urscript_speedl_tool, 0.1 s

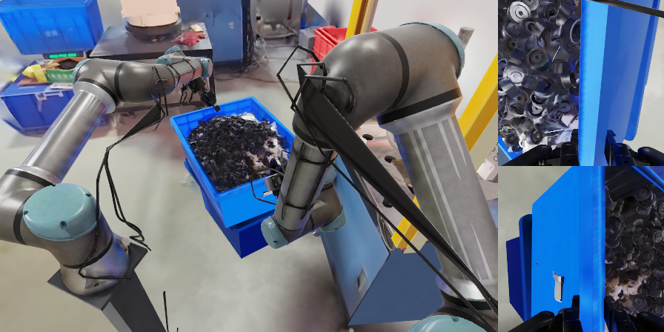R 80 681 705, -32 71 62, -32 -70 64, 30. L -153 677 1173, 60 74 -30, -38 59 71, 29. Camera 1236, 0 66 75, 100 0 0

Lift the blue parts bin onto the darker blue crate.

speedl(in_tool([0.003, -0.001, 0.005, 0.00, 0.00, 0.00]), a=5) # right
rq_move(254) # right
speedl(in_tool([0.003, 0.003, 0.007, 0.00, 0.00, 0.00]), a=5) # left
rq_move(255) # left
